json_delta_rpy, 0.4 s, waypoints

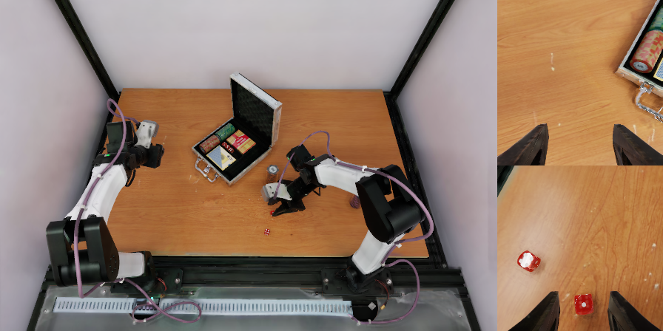R 213 -70 48, -21 61 -77, 95 30 -2, 33. L 367 306 153, 68 -15 -72, -23 -97 -2, 46. Camera -178 1 952, 52 1 -85, 0 -100 -1

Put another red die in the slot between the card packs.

{"right": {"position": {"x": -0.6, "y": -0.1, "z": -24.1}, "rotation": {"roll": 0.4, "pitch": -0.3, "yaw": 6.5}, "grip": 0.39}, "left": {"position": {"x": 0.1, "y": -0.2, "z": 0.0}, "rotation": {"roll": 0.0, "pitch": 0.0, "yaw": -0.1}}}
